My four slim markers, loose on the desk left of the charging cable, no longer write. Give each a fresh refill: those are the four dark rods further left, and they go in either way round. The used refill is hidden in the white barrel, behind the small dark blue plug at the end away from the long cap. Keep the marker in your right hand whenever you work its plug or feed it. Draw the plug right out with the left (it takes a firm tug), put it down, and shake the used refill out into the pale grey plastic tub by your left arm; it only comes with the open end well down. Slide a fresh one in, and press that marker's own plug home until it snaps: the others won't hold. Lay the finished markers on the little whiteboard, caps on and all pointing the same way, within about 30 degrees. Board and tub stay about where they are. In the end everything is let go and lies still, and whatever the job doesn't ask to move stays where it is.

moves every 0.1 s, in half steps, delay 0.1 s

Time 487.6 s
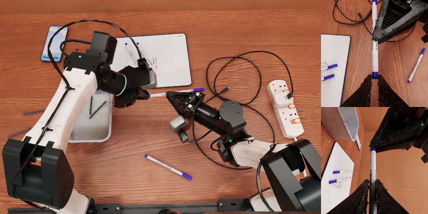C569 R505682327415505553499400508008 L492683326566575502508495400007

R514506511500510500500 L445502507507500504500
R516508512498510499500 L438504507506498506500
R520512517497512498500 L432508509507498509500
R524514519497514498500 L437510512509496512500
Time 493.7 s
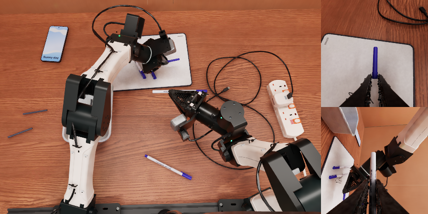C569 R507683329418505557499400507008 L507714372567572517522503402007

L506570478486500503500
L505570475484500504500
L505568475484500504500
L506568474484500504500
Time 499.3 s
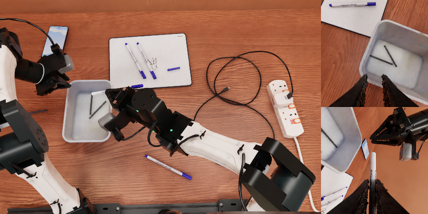C569 R462677327424532556467406509008 L429692341552584515535495406019

R473490507504506477500 L427502489507502509500
R465492505507506472500 L419508484505502508500
R470486503509504482500 L433506491505502508500
R477490503509504482500 L435510492505504508500
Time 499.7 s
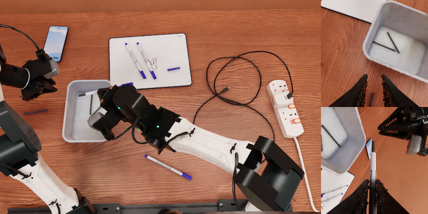C569 R457678327430542557455411510008 L419694338550585516537496407019

R484496504505504475500 L432516490505504508500
R482500503506504471500 L422524486504502509500
R482492503507502481500 L434516489505500508500
R485492502507502481500 L435520492505502508500
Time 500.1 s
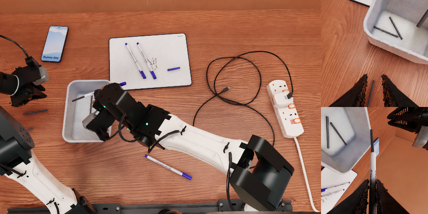C569 R455680327437552558443419510008 L410699335548586515537495407019

R489498503505502475500 L434528493507502509500
R487502502506502471500 L424542490504502509500
R487496502507502481500 L440530492502502508500
R490496501508502479500 L441530490502502508500
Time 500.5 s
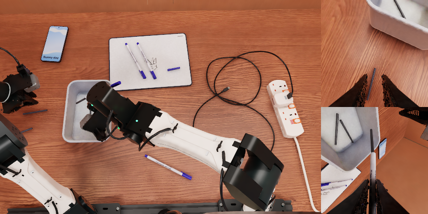C569 R454682327446560558432428511008 L401705332546587514539495408019

R495500501507504476500 L438528495506502510500
R492502502506502474500 L435532496506502510500
R492500502508502479500 L440526495505500508500
R493498503507502481500 L448520497505500508500
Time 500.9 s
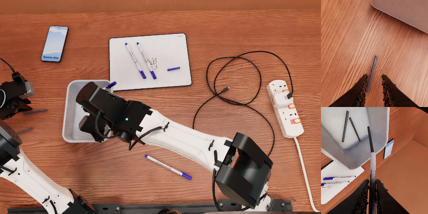C569 R454683327455567559423438511008 L394712329544589514539494408019

R496498502505502480500 L455512501507502509500
R495498501505502480500 L457510502507502509500
R493498500506500482500 L460508502505502508500
R494498499506500485500 L463508504506502506500
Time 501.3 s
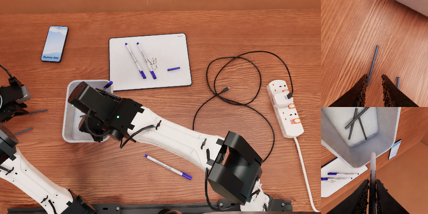C569 R455685327463571560416447512008 L390716328543589514540495408019

R496496500506500490500 L467504504506502506500
R496500500505500487500 L469502505506500506500
R498502499504502481500 L467502504506500506500
R496504500505502480500 L467504504504500505500
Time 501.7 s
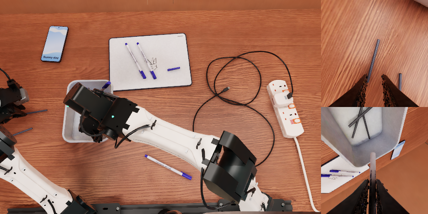C569 R455686327468573560413453512008 L388718327542590513540495408019

R494502499505500484500 L471502506504500505500
R496498500505500487500 L474498508506502506500
R496494500505500491500 L477492507506502506500
R496492500505500496500 L479492508506502506500
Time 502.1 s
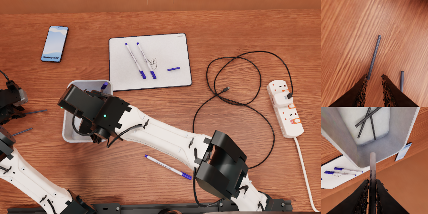C569 R455687327475576561409460512008 L386719327542590513540495408019

R496494500 L479492508506500506500
R497496498 L479492508506500506500
R495496497 L483494506
R497496498 L489496503
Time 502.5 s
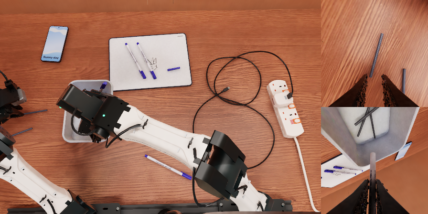C569 R455687327475575561409460512008 L385718327540590514540497408019

L495500501
hold
hold
hold
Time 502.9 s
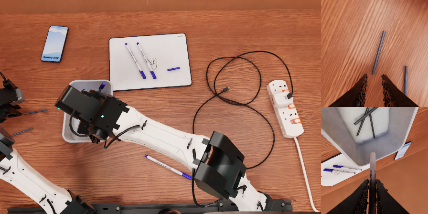C569 R454686327476575562409461511008 L384718328540590515540498408019

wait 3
L506506501500502500500
L511512504500504500500
L519520504499506497500
L525528501498508496500
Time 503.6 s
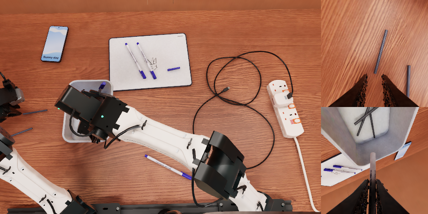C569 R454686327476575562409461511008 L383718328539591516540500408019

L530532497496508495500
L531526495494506494500
L532526493494506494500
L527526493496504495500
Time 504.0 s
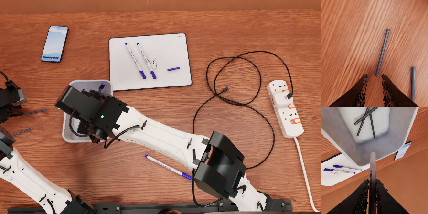C569 R454686327476575562409461511008 L383721329538591516538501407019

L527528493494504494500
L527526493494504494500
L525526494494504494500
L526522492494504494500
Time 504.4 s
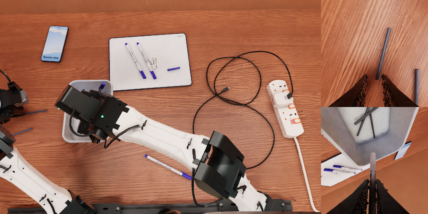C569 R454686327476575562409461511008 L383723329538591516537501407019

L526520492494504494500
L524516491496504495500
L523514493496504495500
L526512492494504494500
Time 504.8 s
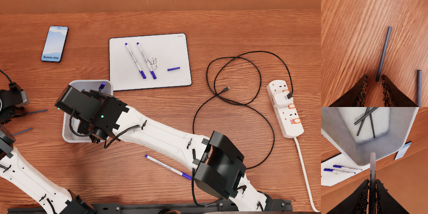C569 R454686327476575562409461511008 L384724329538591516537501407019

L523510493496502495500
L519510495
L515506495
L515506495
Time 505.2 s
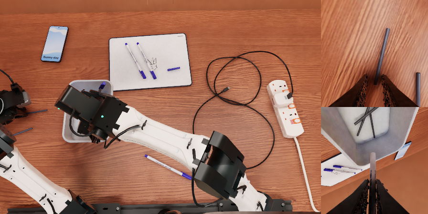C569 R454686327476575562409461511008 L385725329539591515537500407019

L515506495496502495500
R498500499500500500490 L515506495496502495481
L514506497498502496481
L510508494
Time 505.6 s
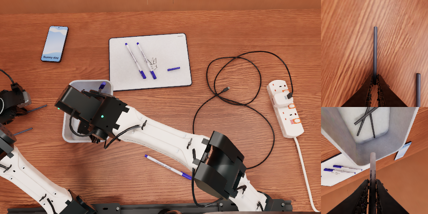C569 R454686327476575562409461511008 L385725329539591515536500407004

L510506494
L509506493
L510506494
R501490498500500504493 L508492495500500500497
R501478498499500509493 L508478495501500503497
R511450504498498520493 L516440493504500505497
R522422511498498531493 L519400495509498508497
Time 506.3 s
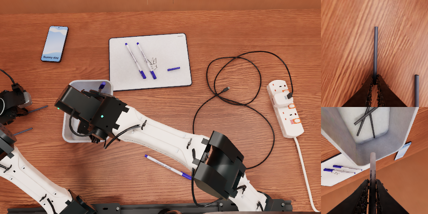C569 R454686327475575562409460511008 L386725329540590515536500407004

R544396517497498545493 L533362496510494503497
R565380524495500551493 L540336498511490502497
R570402516496500546493 L547352503508486498497
R563436503495496539493 L549376508509486496497
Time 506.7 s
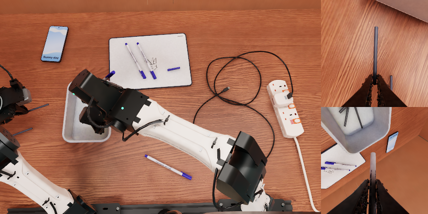C569 R459673332461567563419442511008 L393709325541590513536497407004

R556468492493494535493 L550392509509486496497
R540488487493494524493 L533414510511488497497
R545490487493496524493 L544420508510490499497
R552486487496496530493 L559424503508490498497
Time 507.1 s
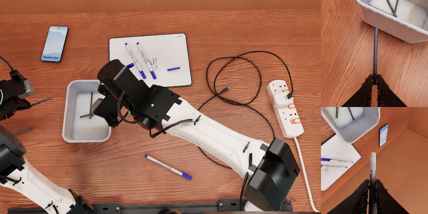C569 R466668333450560562429430510008 L401698325543589515539496408004

R565484488496498535493 L578422498507492497497
R554484488495498527493 L559432498507492497497
R550490483495496527493 L561440499505492499497
R552500480498496531493 L569450497504492500497
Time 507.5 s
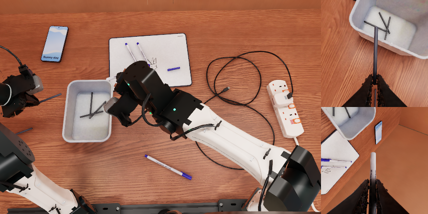C569 R473666333442552563439421510008 L410691325544589515539496408004

R566508479497496533493 L586448496504494500497
R553506481495496525493 L561450499506494501497
R550508479495494525493 L558454500506492501497
R550510479496494530493 L568460499504492500497
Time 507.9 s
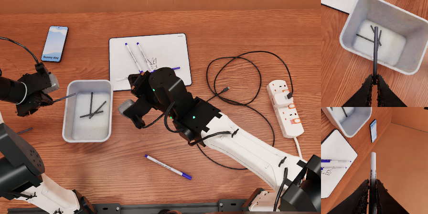C569 R481668333435543563450414508008 L422688324544589512538494407004

R563520477497494533493 L585460497504494500497
R548518478495496525493 L562460497506492501497
R545522475492492525493 L559462498506490501497
R548522475494492529493 L566466499504492500497
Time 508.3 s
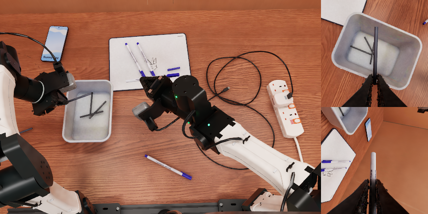C569 R488670332430533563462408507008 L434686323543590511536494407004

R559530475492492533493 L584466499504494500497
R544528473492490525493 L561468499504492500497
R538530471491490523493 L559470498506490501497
R541528471494488526493 L564474501506492501497
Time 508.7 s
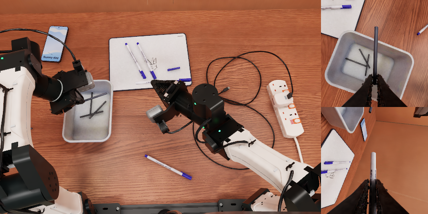C569 R495674332425523562475403505008 L446685323543590510535494406004

R549540473493490528493 L580474499506494501497
R537542473488490521493 L557474499505492499497
R528552472484490516493 L553478501505492499497
R527544474488490516493 L555482505507492500497
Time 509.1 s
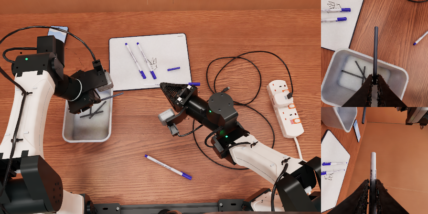C569 R501676331422511561488401502008 L458684324543590510533495406004

R529542478488492516493 L561482504507494500497
R525542478485492510493 L544478501505492499497
R518534478486492508493 L532476501505492499497
R515522479490494508493 L529476499507492500497
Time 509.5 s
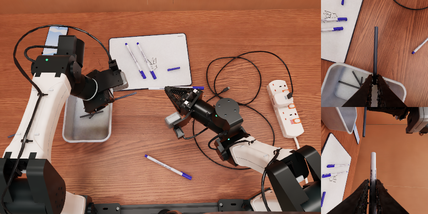C569 R504680330420506559495400503008 L467685324543590510532495405004

R514522480491496507493 L527476497507494500497
R513522482491496504493 L521476496507494500497
R515520483491498504493 L516474500507492500497
R515518483492498505493 L512474500508494498497
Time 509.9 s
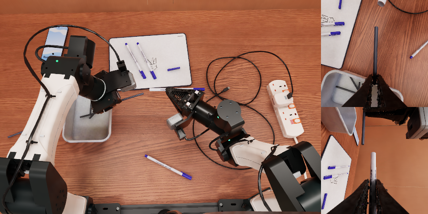C569 R505681329419504558497400504008 L472686324542590509532495405004

R512518484491498504493 L512474500508494498497
R511518486490498501493 L513474498508494498497
R511516486492498502493 L515472495508494498497
R511514486492498502493 L509472496508494498497
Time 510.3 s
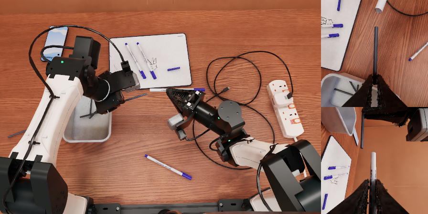C569 R505681329418504558498400504008 L475686323542590509532494406004

R511512486493498503493 L503472499510494499497
R507508488 L499472502510494499497
R505502491 L499474502508496498497
R503500495 L499474502508496498497
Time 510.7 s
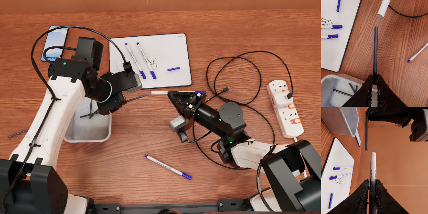C569 R506683328418505557499400507008 L476686323542590510533495406004

L499474502508496498497
L499476502507496500497
R500496500 L499484502
L500492504
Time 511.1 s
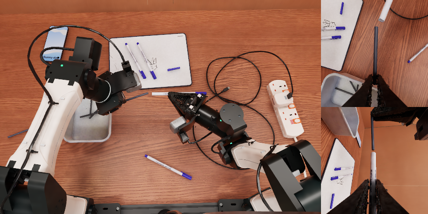C569 R507683327418505557499400508008 L475683323542590513534497406004

L500496504
L500496504
L501496503
L501496503
L501496503
L501496503
L501496503
L501496503
hold
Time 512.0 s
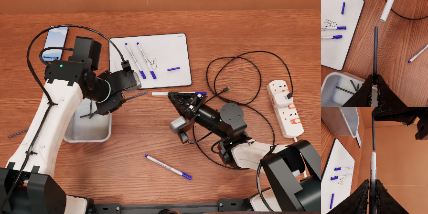C569 R507683327418505557499400508008 L475683323542590514535498406004

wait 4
L503500499
L507500497500502500497
L509500496500504500497
L509500496
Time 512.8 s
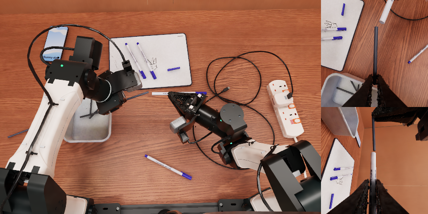C569 R507683327418505557500400508008 L476683323542590513534498406004

L509500496500504500497
L508500498
L508500498
L507500497500504500497
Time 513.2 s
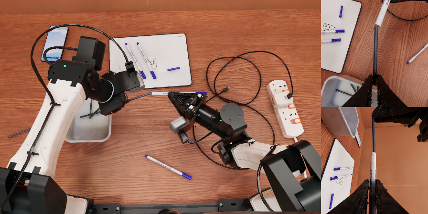C569 R507683327418505557500400508008 L478683322542590513532498405004

L507500497
L507500497
L508500495
L509500496
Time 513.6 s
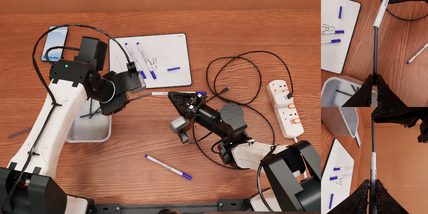C569 R507683327418505557500400507008 L478683322542590513531499405004

L509500496499504497497
L510500494
L510500494
L510500494
L509500496
L509500496
L508500495
L508500495
L508500495
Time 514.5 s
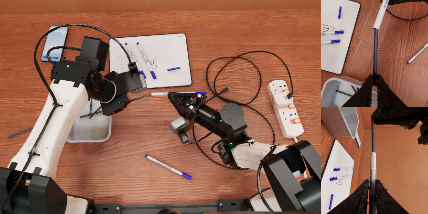C569 R506683327417504556500400507008 L479683322542590513531499405004

L508500495
L505500496
L505500496
L505500496
L505500496
L505500496
L505500496
L505500496
L503502495
L502502497
L502502497
L502502497
L502502497
L502502497
L503500499497506501497
L502500504497510505497
L503498514498520503497
R502502504 L504500521498530503497
R502502504 L505500526500536500497
